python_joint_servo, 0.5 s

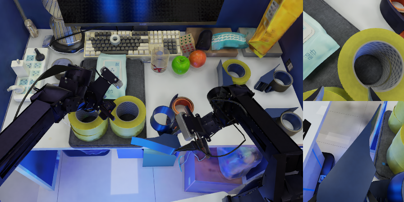R joints -1 87 63 -79 -54 -108, 227 -172 162, -11 82 -57, 99 14 1, 41. L joints -33 106 93 -40 14 21, 396 14 178, 35 -52 -78, -83 -55 0, 47. Camera -14 -3 858, 49 -15 -86, -20 -98 6
right.servo_j([-0.021, 1.512, 1.107, -1.382, -0.951, -1.888])
right.gripper.move(0.041)
left.servo_j([-0.568, 1.851, 1.627, -0.702, 0.238, 0.361])
left.gripper.move(0.047)

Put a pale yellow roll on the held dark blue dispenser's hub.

right.gripper.move(0.000)
left.servo_j([-0.599, 1.883, 1.712, -0.770, 0.247, 0.369])
left.gripper.move(0.046)
